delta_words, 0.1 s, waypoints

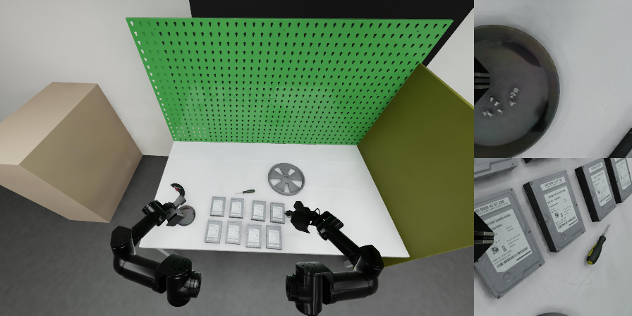R 326 1205 474, -60 69 41, 56 0 83, 0. L -392 1261 489, 24 95 20, 65 0 -76, 4. Camera 1299, 0 79 62, 100 0 0

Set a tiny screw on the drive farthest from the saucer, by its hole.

R right 0 tipaway 0 L left 3 up 12 near 1 tipaway 0 close 4
